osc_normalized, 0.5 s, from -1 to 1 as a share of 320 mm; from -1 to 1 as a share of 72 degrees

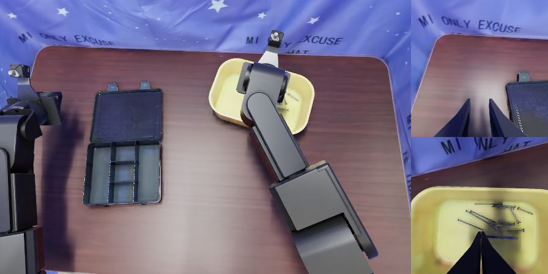R 582 -113 95, 46 -9 -88, -23 -97 -2, 0. L 519 387 101, 75 6 -66, 7 -100 -1, 23. Camera 232 -24 723, 31 6 -95, 7 -100 -4

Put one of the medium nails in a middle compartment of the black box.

[-0.002, 0.000, -0.004, -0.001, 0.002, 0.001, 1.00, 0.000, 0.000, 0.000, 0.000, 0.000, 0.000, 0.53]
